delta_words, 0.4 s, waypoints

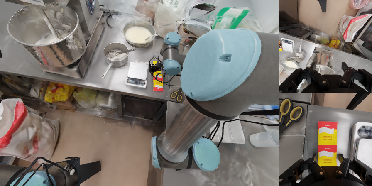R 197 732 484, 0 100 1, -100 0 4, 78. L -408 323 247, -6 89 46, -99 2 -16, 88. Camera 740, 9 90 42, 100 -10 0

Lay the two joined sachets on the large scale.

R down 1 tipaway 0 close 40 L right 48 down 14 away 30 cw 10
